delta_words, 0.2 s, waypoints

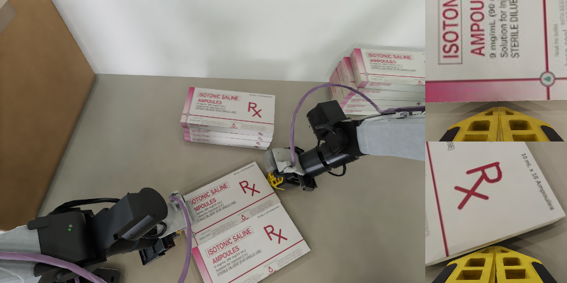R 127 546 184, -69 71 -13, -15 2 99, 0. L -104 539 75, 44 88 20, 44 -1 -90, 0. Camera 560, -3 88 47, 100 4 0

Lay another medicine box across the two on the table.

R right 5 up 12 away 5 tipleft 1 L left 12 up 3 away 2 tipaway 2 ccw 1
